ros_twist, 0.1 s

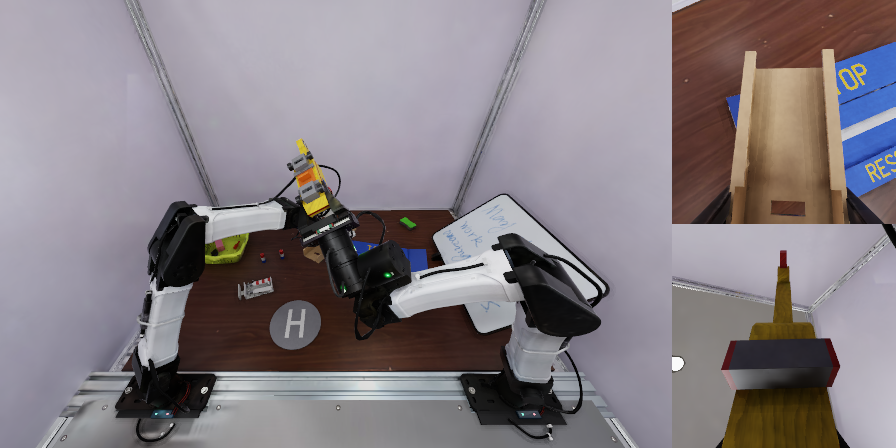R 204 43 424, 73 38 56, -11 88 -46, 44. L 410 20 128, 48 -41 -77, -59 -81 6, 64. Camera -171 0 651, 78 1 -63, 0 -100 -1

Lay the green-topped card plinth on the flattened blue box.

right_twist: {linear: {x: -0.005, y: 0.005, z: 0.004}, angular: {x: -0.04, y: -0.01, z: -0.01}}
right_gripper: {position: 0.000}
left_twist: {linear: {x: 0.025, y: -0.118, z: -0.056}, angular: {x: 0.07, y: -0.07, z: -0.21}}
left_gripper: {position: 0.023}
